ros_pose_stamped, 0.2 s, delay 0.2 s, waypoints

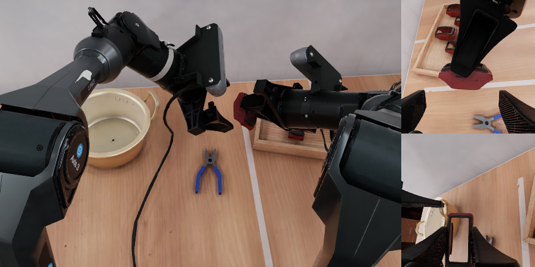R 365 -138 138, 55 67 -50, 8 -64 -76, 29. L 364 -86 144, 8 -67 -74, -99 2 -12, 81. Camera -133 -22 713, 61 -3 -79, -5 -100 0
right_pose: {position: {x: 0.3653, y: -0.1382, z: 0.1380}, orientation: {x: -0.863, y: 0.084, z: -0.277, w: 0.415}}
right_gripper: {position: 0.0288}
left_pose: {position: {x: 0.3636, y: -0.0858, z: 0.1443}, orientation: {x: 0.639, y: -0.680, z: 0.291, w: 0.212}}
left_gripper: {position: 0.0813}

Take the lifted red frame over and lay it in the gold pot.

right_pose: {position: {x: 0.3647, y: -0.1378, z: 0.1379}, orientation: {x: -0.863, y: 0.082, z: -0.278, w: 0.414}}
right_gripper: {position: 0.0219}
left_pose: {position: {x: 0.3628, y: -0.0931, z: 0.1538}, orientation: {x: 0.630, y: -0.682, z: 0.301, w: 0.217}}
left_gripper: {position: 0.0816}
